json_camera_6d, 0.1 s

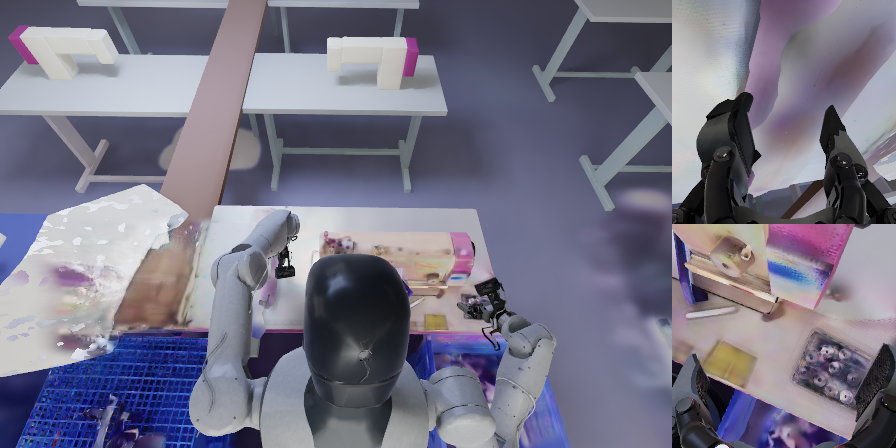R 460 245 1176, -31 -32 89, 93 -31 21, 121. L -251 142 1340, -30 56 77, -90 11 -43, 50. Camera 1271, 1 -55 -83
{"right": {"position": [0.460, 0.245, 1.176], "rotation": [-0.211, -0.895, -0.394, 0.926, -0.312, 0.212], "gripper": 0.121}, "left": {"position": [-0.251, 0.142, 1.340], "rotation": [0.320, 0.821, -0.473, -0.899, 0.105, -0.426], "gripper": 0.050}}

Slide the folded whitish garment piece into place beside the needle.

{"right": {"position": [0.460, 0.245, 1.176], "rotation": [-0.211, -0.895, -0.394, 0.926, -0.312, 0.212], "gripper": 0.121}, "left": {"position": [-0.271, 0.140, 1.340], "rotation": [0.468, 0.764, -0.445, -0.848, 0.246, -0.469], "gripper": 0.061}}
